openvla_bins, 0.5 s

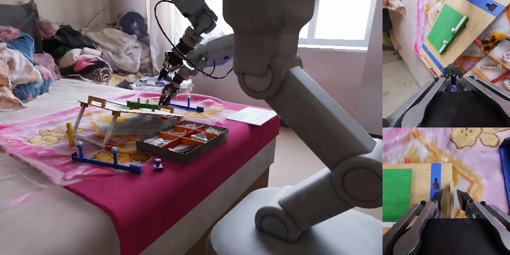R -152 -124 1587, -54 74 39, 60 2 80, 36. L -134 -201 1264, -64 73 26, 77 59 23, 0. Camera 466, 0 -94 -33

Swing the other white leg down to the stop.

125 137 132 129 128 128 81 128 128 128 128 128 128 0
